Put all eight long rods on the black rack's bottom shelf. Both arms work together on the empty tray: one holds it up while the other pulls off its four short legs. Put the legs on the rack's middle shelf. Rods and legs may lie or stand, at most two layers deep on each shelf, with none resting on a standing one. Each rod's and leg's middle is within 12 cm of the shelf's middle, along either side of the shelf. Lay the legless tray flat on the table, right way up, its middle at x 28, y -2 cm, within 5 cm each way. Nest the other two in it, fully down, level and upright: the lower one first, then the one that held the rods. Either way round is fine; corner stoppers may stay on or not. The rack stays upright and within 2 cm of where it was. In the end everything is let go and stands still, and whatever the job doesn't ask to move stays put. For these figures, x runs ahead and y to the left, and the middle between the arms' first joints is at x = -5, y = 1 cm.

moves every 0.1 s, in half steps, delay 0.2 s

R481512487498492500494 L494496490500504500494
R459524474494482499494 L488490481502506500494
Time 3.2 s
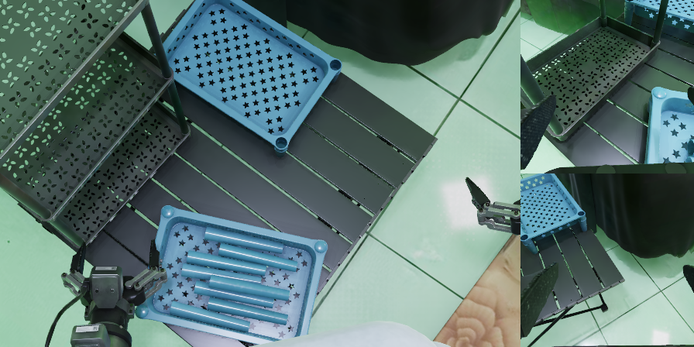C577 R582768315466559573591500542101e598726169 L448801291495555583600498507101e451726142

R429544452490470498485e563448497 L477484468502510500486
R412554439488462497488e575442504 L473480458502514500489e450442476
R401566426484458496481 L461476447503516503479e443426472
R400564428486456497487 L459474439503518503484
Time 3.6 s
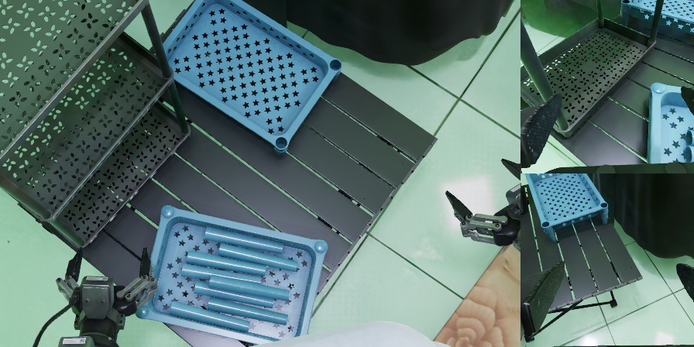C577 R568776305452564560579501561084e607720171 L444797284502553585600497499085e444717138

R398562428486456499481 L459478439501518502478
R400562428486456499487 L460480443501518504486
R398560430486456499481 L465484450501516502483
R397560432486456497487 L468488455501512502489
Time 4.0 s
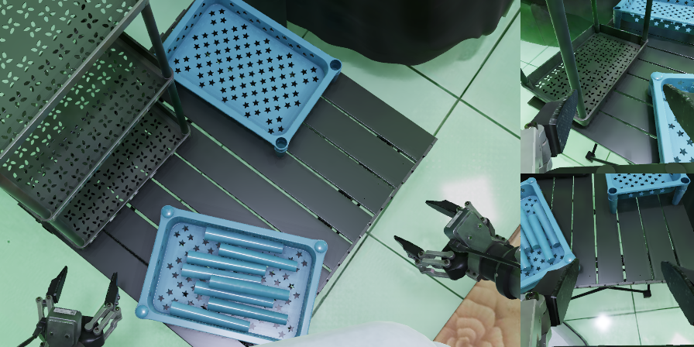C577 R550787293440569540560505580065e617718178 L438792275512550586599499487063e437706135

R399558432486458497481 L472490462500510502488
R401556435488458499487 L479492468500508502493
R415548444490464500485 L483494477500506502493
R429542454490468498491 L488498483500504500500
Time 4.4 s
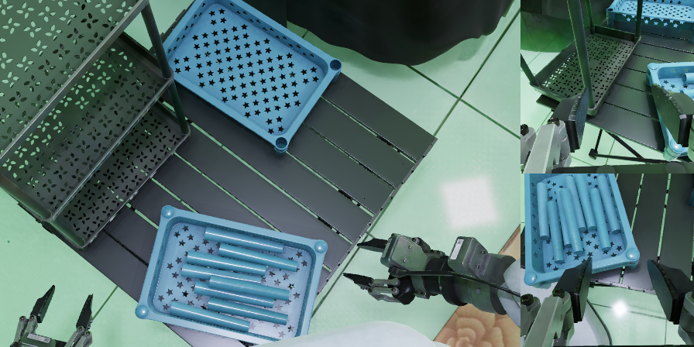C577 R530799279433573514533512594043e626723192 L433789268518549585598500480049e433697133

R447530464494476499491 L492498490
R461522476496484499495 L497500495
R481514487496492499500 L500500498
R495506497
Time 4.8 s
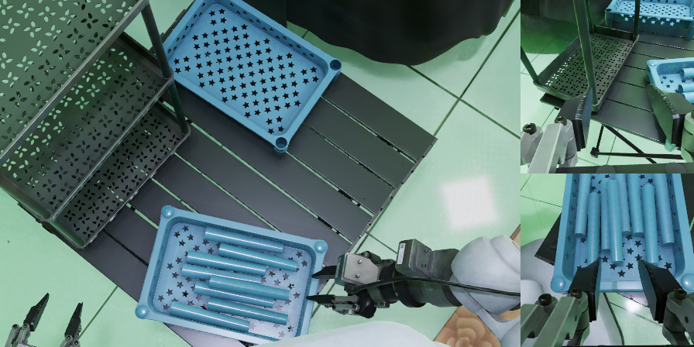C577 R519805271433574499517516597032e627730204 L432788266519549585598500478045e432695133

R502502500
hold
hold
Re520486519
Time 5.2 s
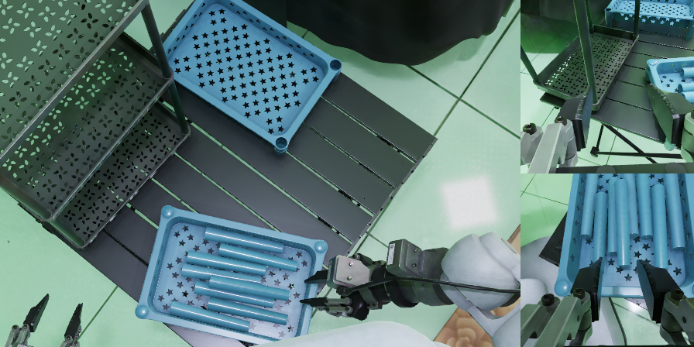C577 R518806271433574498516517597032e628731207 L432788266519550585598500478045e432695133

Re538474538
Re543468550
Re541468553
Re538466555
Re534466556
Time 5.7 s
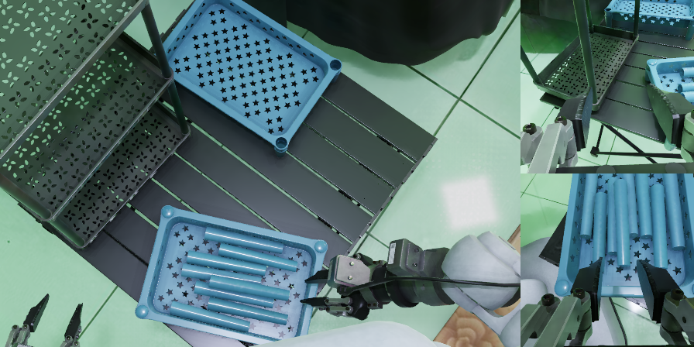C577 R518805271433574498516517597032e635725216 L432788266519550585598500478045e432695133

Re531466557
Re528464560
Re524464561
Re522464561
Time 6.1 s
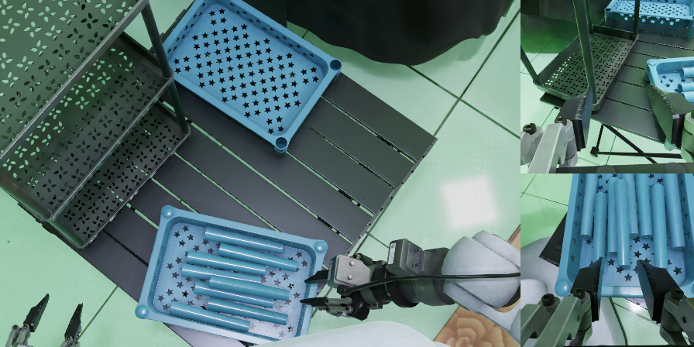C577 R518805271433574498516517597032e641719226 L432788266519550585598500478045e432695133

Re518464562
Re515464563
Re511464564
Re507464565
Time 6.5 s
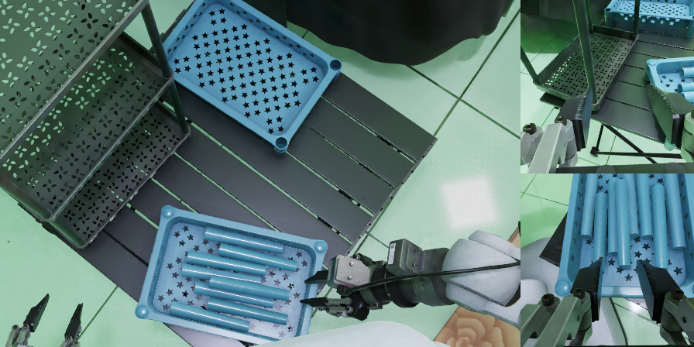C577 R518805271433574498516518597032e644712239 L432788266519550585598500478045e432695133

Re504464567
Re500464566
Re496464567
Re494464566
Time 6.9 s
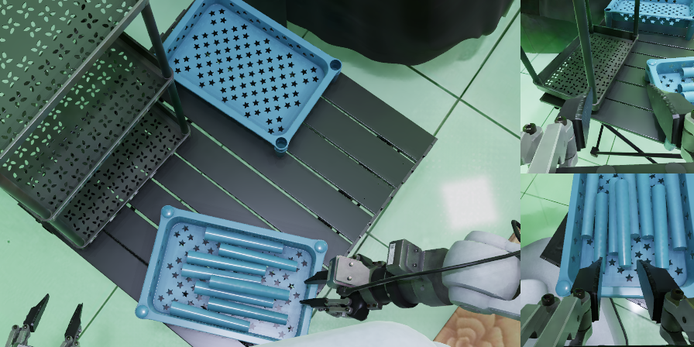C577 R518805271433574498516518597032e645705252 L432788266519550585598500478045e432695133

Re490464566
R503502503e487466563
R503502503
hold
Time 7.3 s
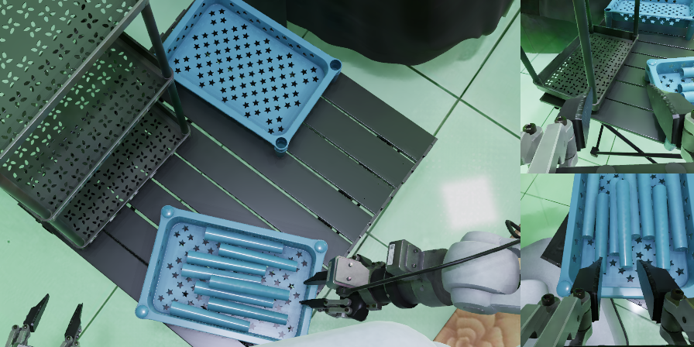C577 R518805271433574498516518597032e644699263 L432788266519549585598500478045e432695133

hold
hold
hold
R494526501511500498500
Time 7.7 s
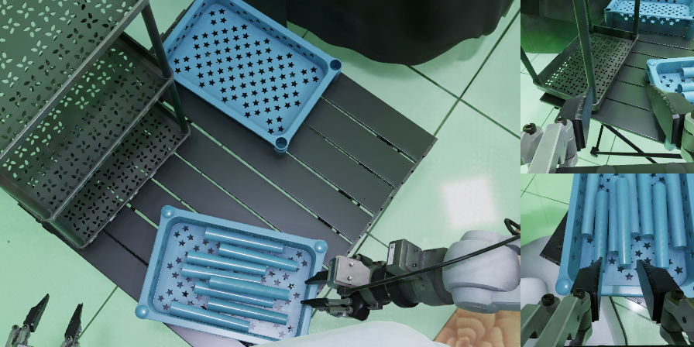C577 R518806271433574498516517597032e642699267 L432788266519549585598500478045e432695133

R486552499521500497500
R479570487519500496500
R476574488517500496500
R475564494511500498500
R475550494
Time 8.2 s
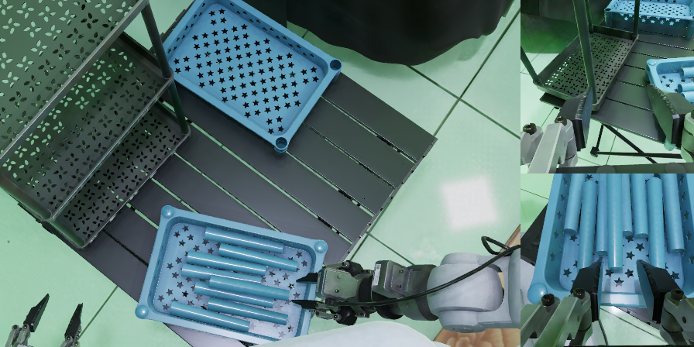C577 R514817272435575510516501599032e638707269 L432788266519549585598500478045e432695133

R481536502
R485524503
R495512503500500498468
R500504500500500498468
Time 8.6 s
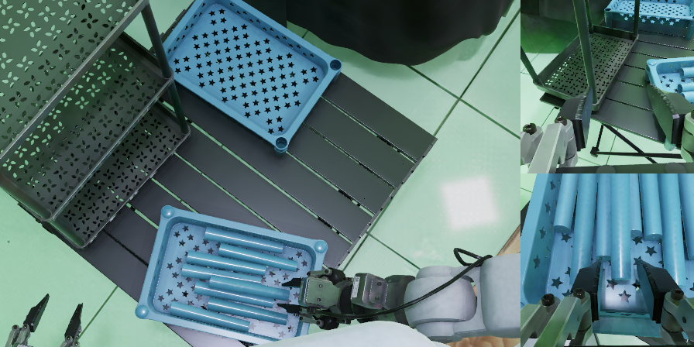C577 R509825271434575511516500599032e634715272 L432788266519549585598500478045e432695133

R500502498500500500479
R499500498500500500484
R499500498500500500484
R500500498500500500484
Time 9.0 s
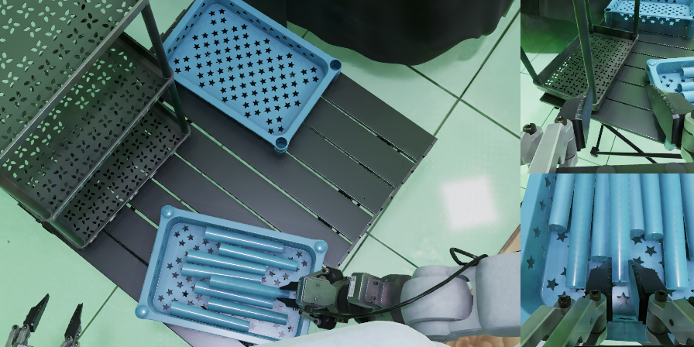C577 R509825272435575511516500599017e633715272 L432788266519549585598500478045e432695133

R499480498
R500460498
R498444501
R496442501
R494462501
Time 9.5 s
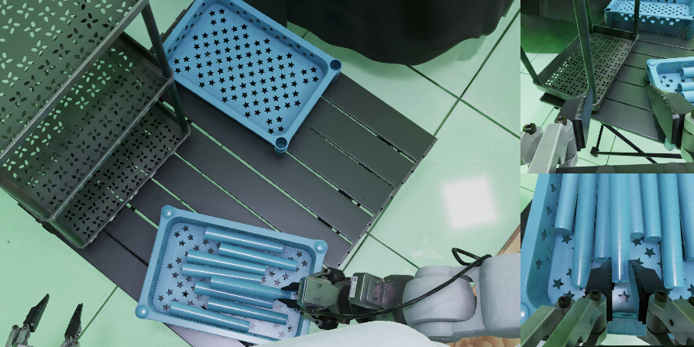C577 R510820272436576511517500599017e635713271 L432788266519549585598500478045e432695133

R496482499
R498496500
hold
hold
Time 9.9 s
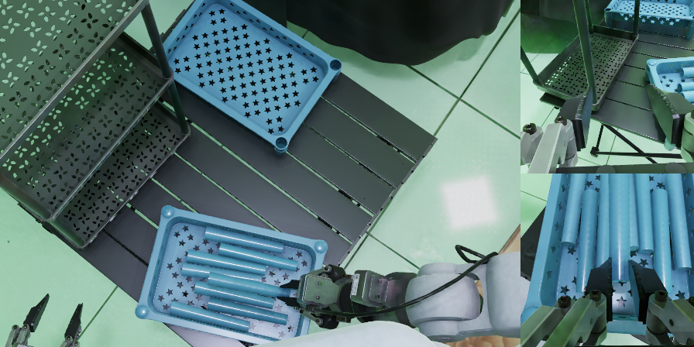C577 R509815272435575511516500599017e635712272 L432788266519549585598500478045e432695133

hold
R480498524504508499490
R459498550509514498490
R430494576513520499490
R421500596517526498490
R413498604519530498490
R415502605517530496490
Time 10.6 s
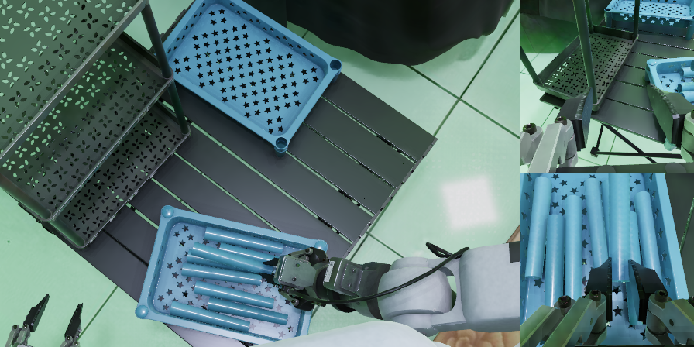C577 R498815286439575527530491595017e627722275 L432788266519549585598500478045e432695133

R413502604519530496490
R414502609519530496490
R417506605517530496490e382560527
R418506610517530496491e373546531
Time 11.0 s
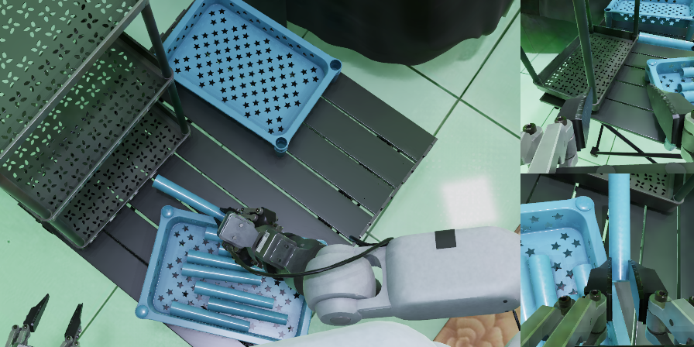C577 R480814307449571549549478584009e607737279 L432788266519549585598500478045e432695133

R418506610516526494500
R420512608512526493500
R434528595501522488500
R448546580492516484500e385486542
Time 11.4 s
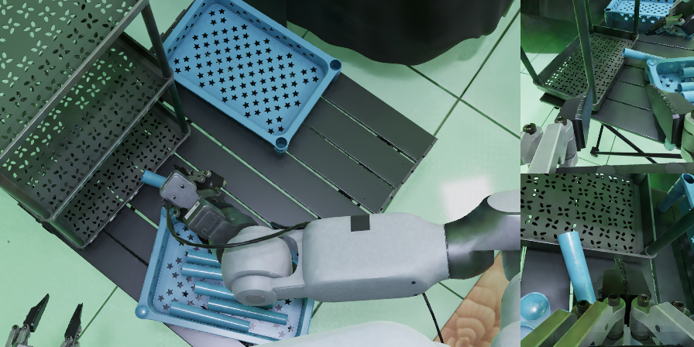C577 R460816329464567565564468570000e580746284 L432788266519549585598500478045e432695133

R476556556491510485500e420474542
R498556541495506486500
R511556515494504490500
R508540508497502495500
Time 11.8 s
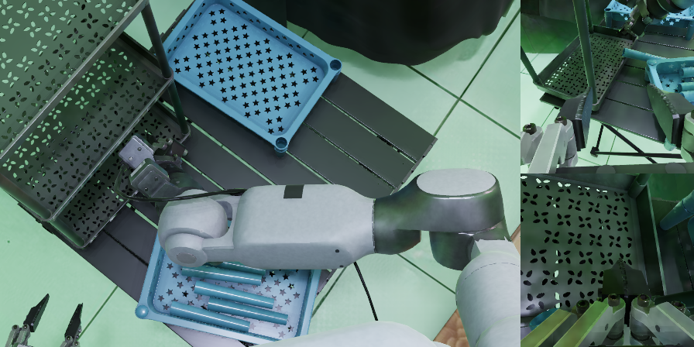C577 R455825338473573562566467567000e565745288 L432788266519549585598500478045e432695133

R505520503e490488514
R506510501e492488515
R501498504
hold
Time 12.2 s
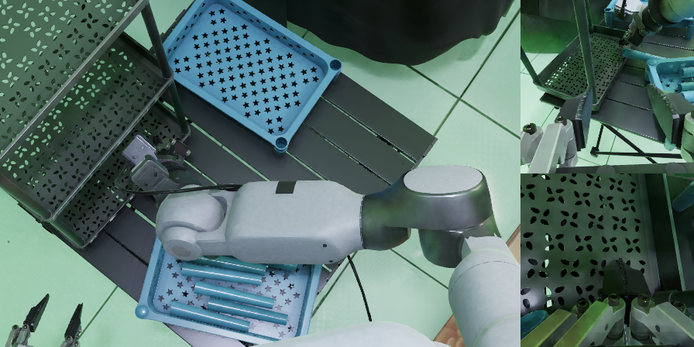C577 R455830339475575561566466567000e562744289 L432788266519549585598500478045e432695133

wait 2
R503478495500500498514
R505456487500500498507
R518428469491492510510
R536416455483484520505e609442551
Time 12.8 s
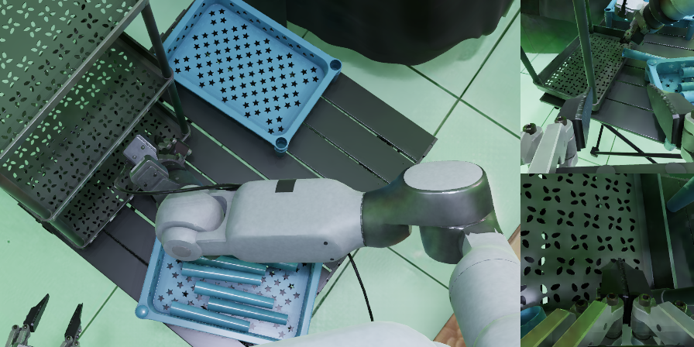C577 R457826338477575562565465567007e567741292 L432788266519549585598500478045e432695133

R557440458476474529511e645414556
R555466454473464535508
R574498456469464534510
R574504460467466533507
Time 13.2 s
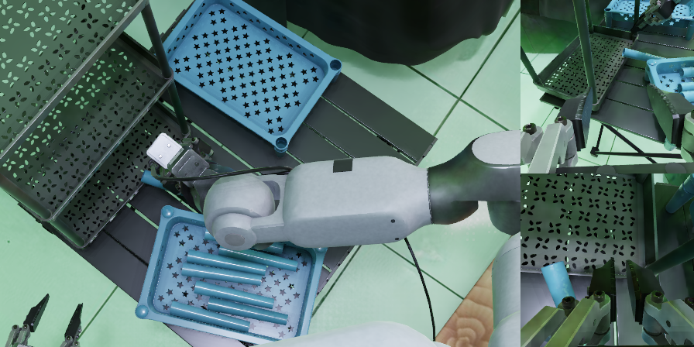C577 R465816328452577542557490582017e588731297 L432788266519549585598500478045e432695133

R573508464468468531509
R575512469470470530506
R571516478475474525508
R563518485478480521505
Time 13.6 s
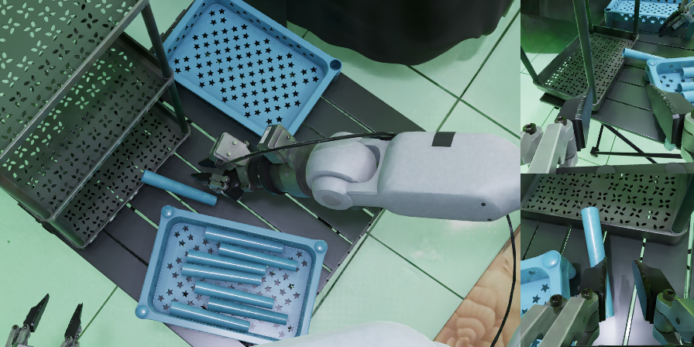C577 R478815318427568508532523592027e609720296 L432788266519549585598500478045e432695133

R546512491484486517505
R538516495487490509500
R519510496493494504500
R508508502
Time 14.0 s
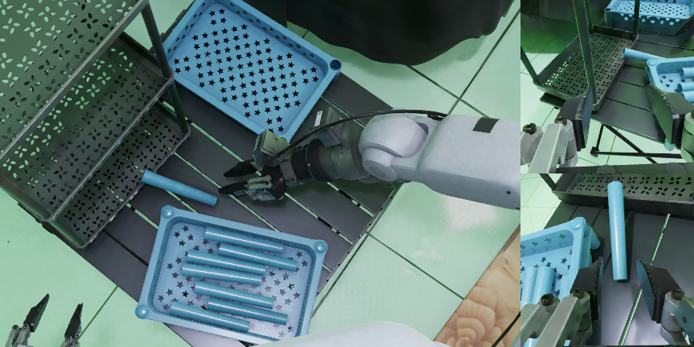C577 R487817315419557490516539591033e613718294 L432788266519549585598500478045e432695133

hold
hold
hold
R480514497501502504500
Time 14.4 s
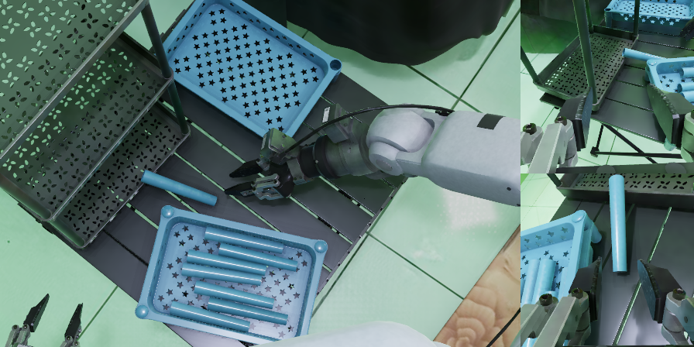C577 R488817315418557490516539591033e612719294 L432788266519549585598500478045e432695133

R459524498502502509500
R450530496502500511500
R452532503501502513500
R458532504502502509500
R463530501501502504500
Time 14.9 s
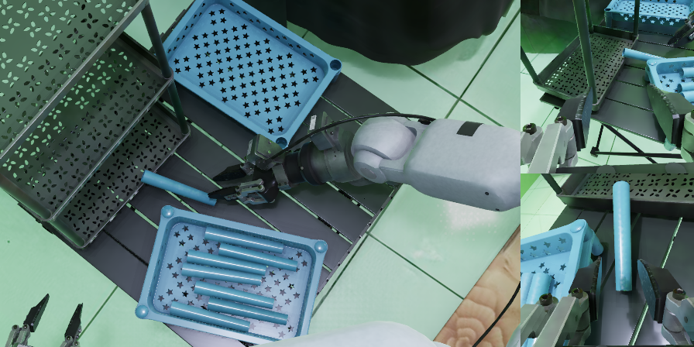C577 R478822315414550491513539591033e606725294 L432788266519549585598500478045e432695133

R467522502
R471520501
R477516501
R479512501
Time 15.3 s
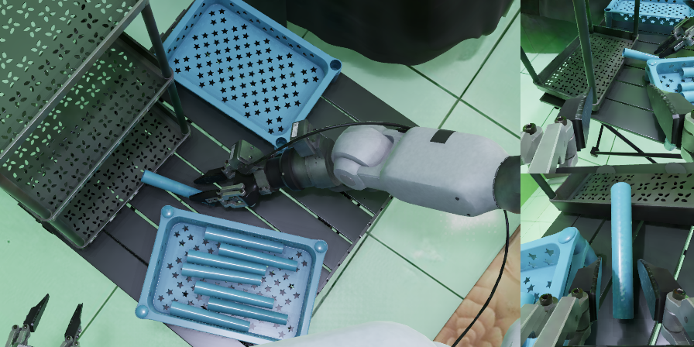C577 R471827314413548491512539591033e599730294 L432788266519549585598500478045e432695133

R485510503
R489508503
R495504503500500502466
R498500501500500502466
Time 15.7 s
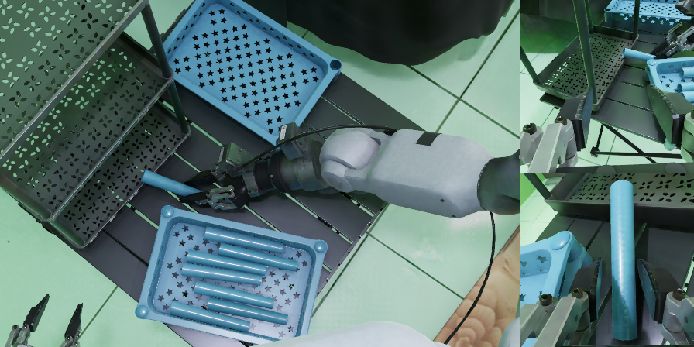C577 R467829314413548491512539591028e595732294 L432788266519549585598500478045e432695133

R501500502500502500477
R501502502500502500483
R502502500500500500483
R502502500500500500483
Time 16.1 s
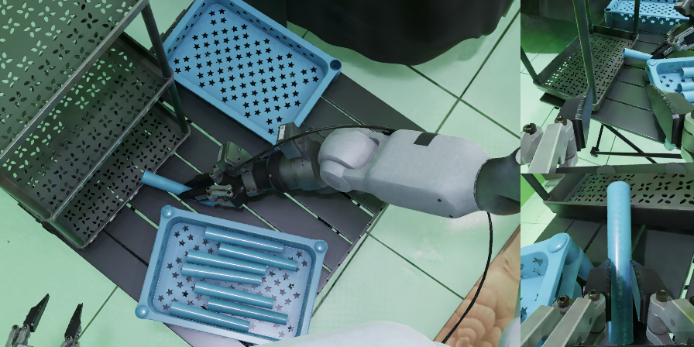C577 R467829314412548492513539591018e595733294 L432788266519549585598500478045e432695133

R502484500
R502468500
R500440502
R495420503
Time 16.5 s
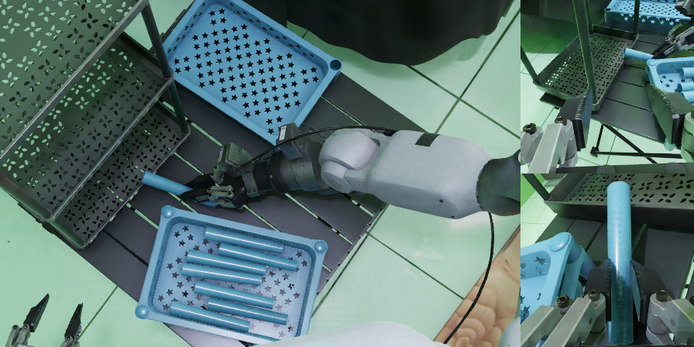C577 R468827314413548492513539591018e597731294 L432788266519549585598500478045e432695133

R494422501
R494432499
R497462497
R496482501
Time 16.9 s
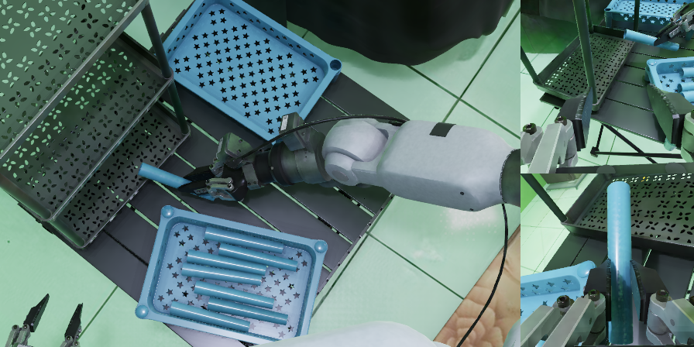C577 R468814314413548492513539591018e602726295 L432788266519549585598500478045e432695133

R498496501
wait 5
R493498511510508494490
R487500519517516488490
R478496521527524482490
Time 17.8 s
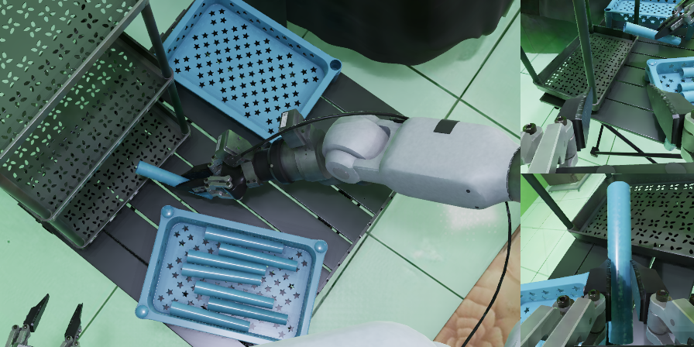C577 R467813316413550496516536592018e603725296 L432788266519549585598500478045e432695133

R474498529534532477490
R470494523534532477490
R465496516534530477490
R468498523535532476490
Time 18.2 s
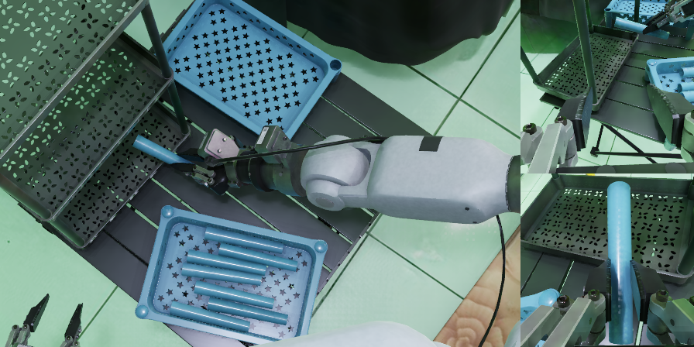C577 R464813325425561528541509591018e600727295 L432788266519549585598500478045e432695133

R470502523535534476490
R458506535533532475490
R453514550529534472490
R449532564512526474490
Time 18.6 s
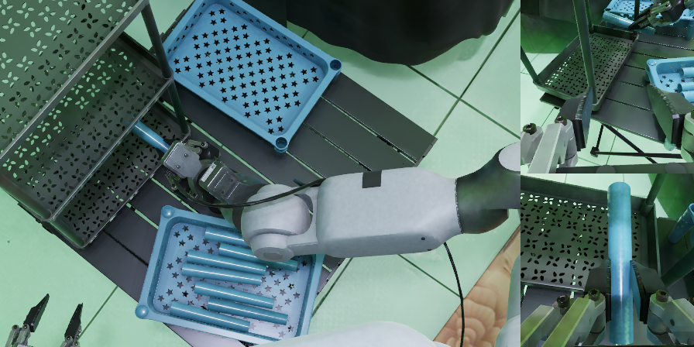C577 R457813332448561559560478576018e584736295 L432788266519549585598500478045e432695133

R447552563495516478490
R478562556492510484490
R499562537494508490490
R515558516496506493490
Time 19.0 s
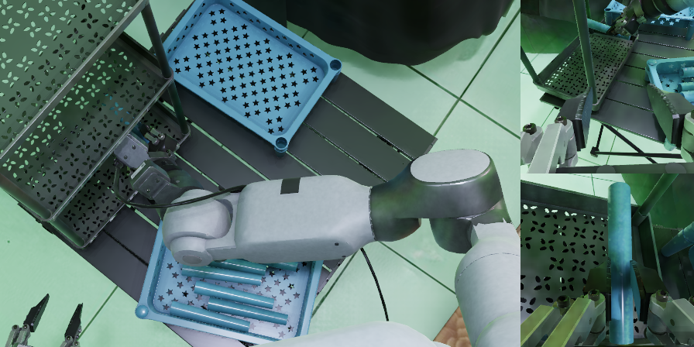C577 R447822343465566566565467568018e562741293 L432788266519549585598500478045e432695133

R511544505496504493490
R504524499
R502510500
R502506499
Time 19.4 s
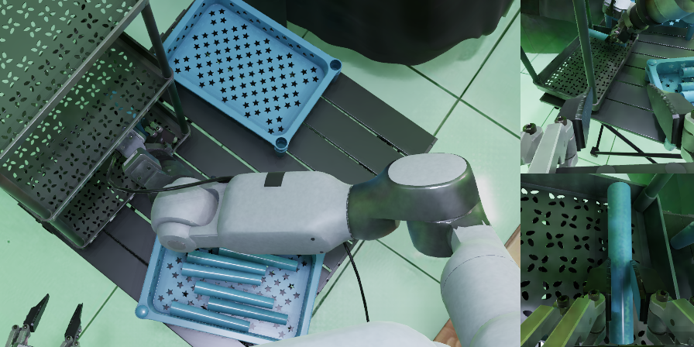C577 R448828345469569565566466567018e558742292 L432788266519549585598500478045e432695133

R502504499
R502504499
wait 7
R500500498500500500514
R500498498500500500511
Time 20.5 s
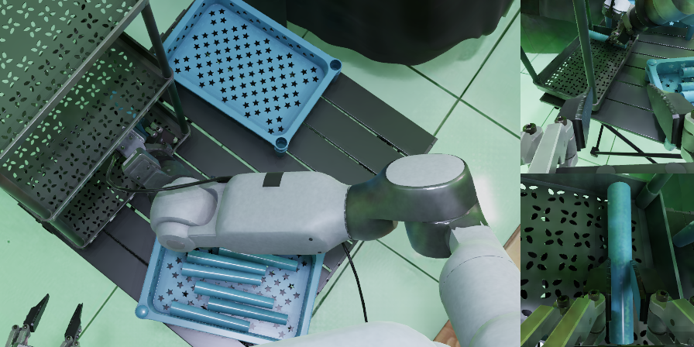C577 R448829345469569565566466567018e558742292 L432788266519549585598500478045e432695133

R505478489500500500509
R509458482
R518428461499496504500
R530408446499494506500
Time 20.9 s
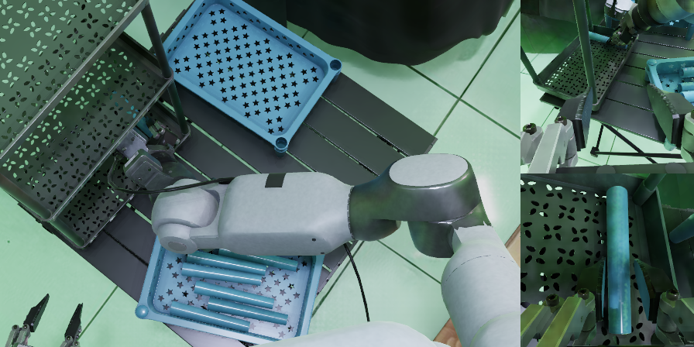C577 R451826343471570565566465567028e562741292 L432788266519549585598500478045e432695133

R556424429494488507500e598464528
R570446416490480508500e616450530
R594468418488476505500
R596478412488476507500
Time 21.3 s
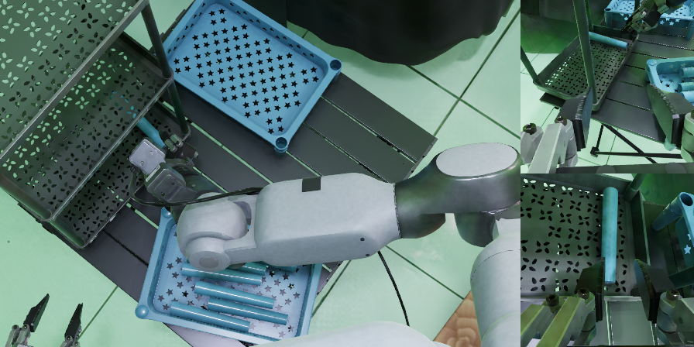C577 R465814329463572559560471574028e582735295 L432788266519549585598500478045e432695133

R596482412488478507500
R597488413486478507500e620428490
R597486417486476507500e615420483
R602486420488476505500
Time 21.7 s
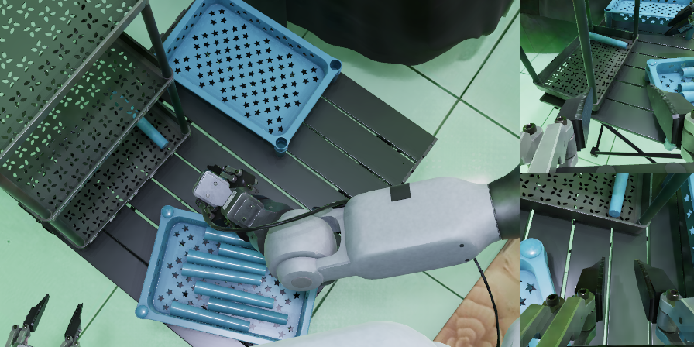C577 R485812312451575545548481585028e608723293 L432788266519549585598500478045e432695133

R602488418488478507500
R603490416486478507500
R601492422486480505500
R599490425488482505500
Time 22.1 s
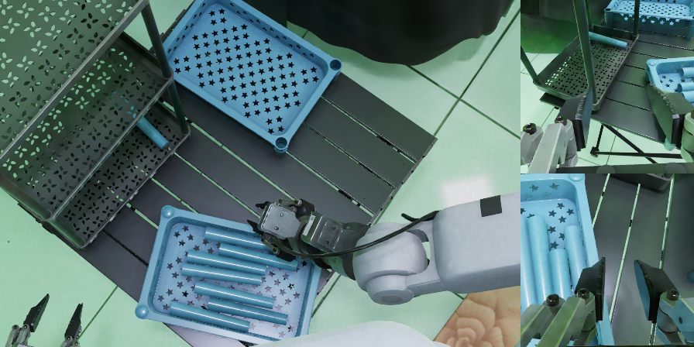C577 R504811298442575531536490593028e626709286 L432788266519549585598500478045e432695133

R586492436491484504500
R575494446491486502500
R550492463493490502500
R537494474495492503500
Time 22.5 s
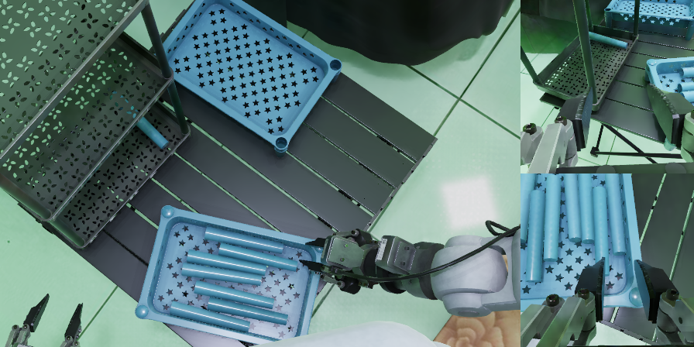C577 R522809284437576517524498597028e639696275 L432788266519549585598500478045e432695133

R515494489
R506500501
R497498503
R497498503
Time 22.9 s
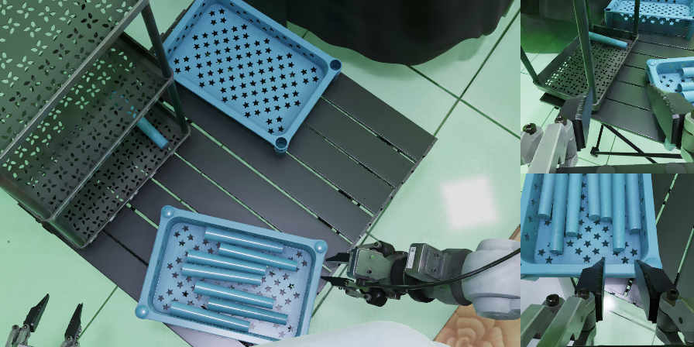C577 R526809280435575513520501598028e642692271 L432788266519549585598500478045e432695133

R497498503
R497498503
R497498503
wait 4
R483524504
R467548508
R455566508
R456572510
R459562507
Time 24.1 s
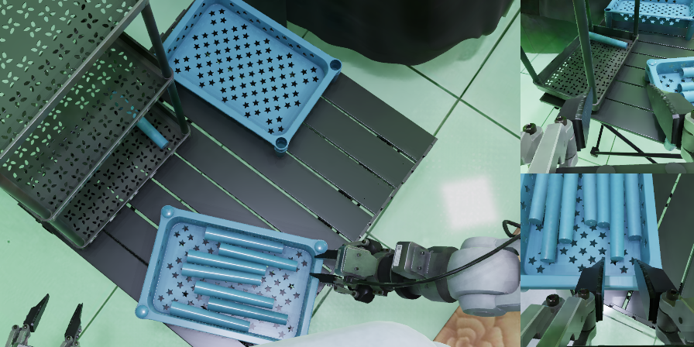C577 R520816282435575514520500598028e637698277 L432788266519549585598500478045e432695133

R468552506
R476536504
R485526504
R494514501500502498472
